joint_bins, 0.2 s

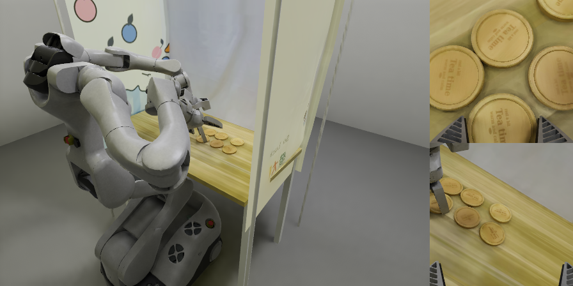R joints -138 -63 65 -167 114 -63 -55, 366 -255 224, 76 4 -65, 35 -87 36, 119. L joints 4 15 94 -70 -121 56 40, 571 -58 21, 25 -17 -95, -57 -82 0, 72. Camera -397 -884 766, 67 52 -53, 61 -79 1

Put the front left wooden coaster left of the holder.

128 128 128 128 128 128 128 253 123 130 125 125 120 132 134 125
